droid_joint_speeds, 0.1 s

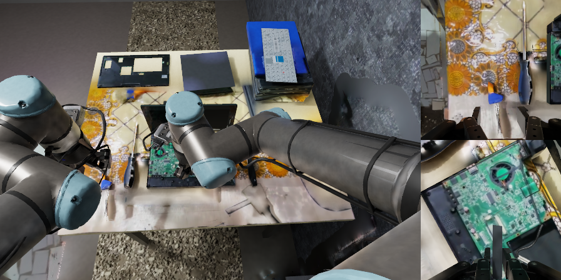R joints 114 -76 121 -135 -90 -216, 383 20 30, 0 0 -100, 87 -50 0, 20. L joints 63 -106 134 -118 -90 154, 353 272 117, 0 0 -100, -2 -100 0, 54. Camera 78 -6 753, 48 -5 -87, -6 -100 2

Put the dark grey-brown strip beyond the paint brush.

[0.00, 0.00, 0.00, 0.00, 0.00, 0.00, 0.85, 0.00, 0.00, 0.00, 0.00, 0.00, 0.00, 0.38]
